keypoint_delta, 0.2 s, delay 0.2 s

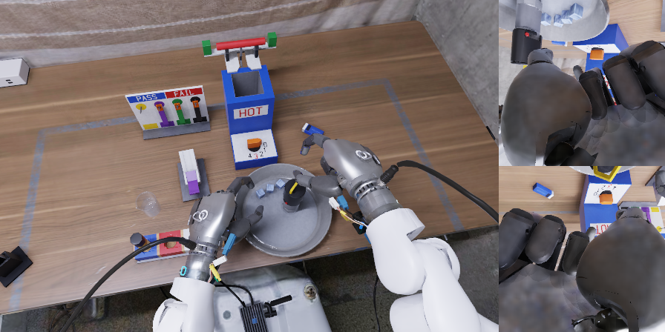R 103 571 297, -61 73 31, -39 7 -92, 37, tips -14 -145 236, -10 -187 235, 4 -143 136, 26 -145 127, 36 -153 115. L 9 658 255, 57 70 44, -41 -23 89, 39, tips -51 146 225, -50 195 226, -16 144 127, 5 147 123, 21 152 116. Camera 763, 0 89 46, 100 0 0

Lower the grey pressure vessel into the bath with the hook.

R449446606507500507526523496 L404476493503443539495486545m500500500r500500500
